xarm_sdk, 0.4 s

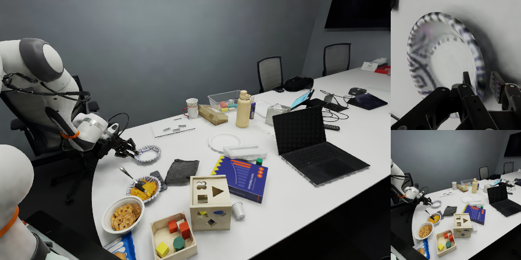R 573 251 31, 36 -53 -77, -44 63 -64, 31. Camera 23 -415 646, 77 38 -51, 42 -91 -5
arm.set_servo_cartesian([572.6, 251.3, 31.0, -140.3, -0.4, -145.1])
arm.set_gripper_position(298)

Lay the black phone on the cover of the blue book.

arm.set_servo_cartesian([572.4, 249.3, 33.3, -140.2, -0.4, -145.1])
arm.set_gripper_position(290)
